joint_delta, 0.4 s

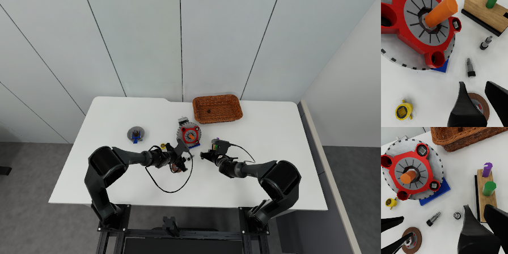R joints 42 94 -28 63 -24 -20, 299 -133 101, 67 20 -71, -2 -95 -30, 25. L joints -45 107 -45 4 -5 5, 283 17 75, 41 -42 -81, -80 -60 -9, 34. Camera -117 -13 1014, 52 -1 -85, 2 -100 2

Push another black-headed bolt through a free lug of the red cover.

R595549579453285466505 L493576506513410409499
